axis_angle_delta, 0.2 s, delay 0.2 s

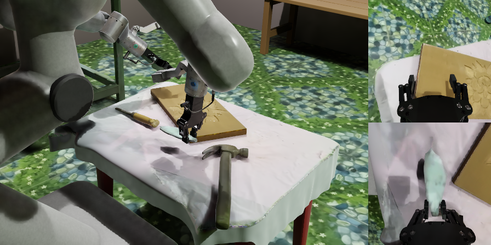R 318 -111 58, 0 14 -99, 100 6 1, 23. L 554 209 69, 62 -38 -68, -24 -92 30, 69. Camera -418 -835 657, 62 62 -48, 71 -70 1

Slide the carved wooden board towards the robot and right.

right position: 0.0 0.0 0.0; gripper: 1.6
left position: 0.5 -0.2 -0.3; rotation: -0.57 0.58 -0.58 0.8
